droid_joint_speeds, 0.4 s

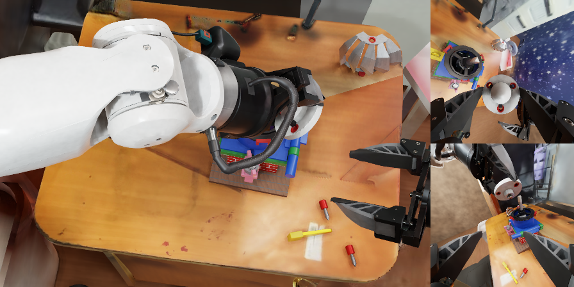R joints 4 -27 -65 -96 87 -38 33, 343 -163 198, 34 89 -32, 86 -43 -28, 81. L joints 14 -53 6 -103 -155 9 33, 414 -85 259, 24 -67 -70, 5 -71 70, 68. Camera 95 19 924, 39 -1 -92, -2 -100 0

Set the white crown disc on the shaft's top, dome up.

[0.00, 0.00, 0.00, 0.00, 0.00, 0.00, 0.00, 0.01, -0.21, -0.19, 0.06, 0.02, 0.04, -0.14, 0.47, 0.30]
